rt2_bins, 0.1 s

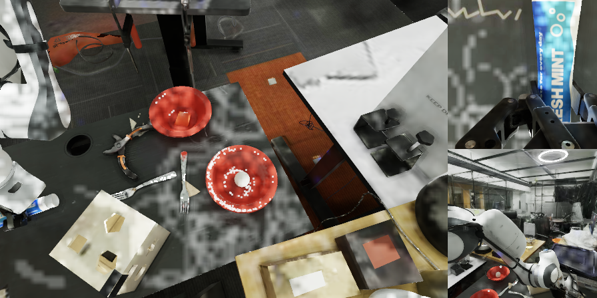R 716 -272 35, 14 -31 -94, -92 -40 0, 37. Camera 834 207 624, -45 0 -89, -2 100 0

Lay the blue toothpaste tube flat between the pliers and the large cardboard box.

0 128 128 128 128 128 128 255
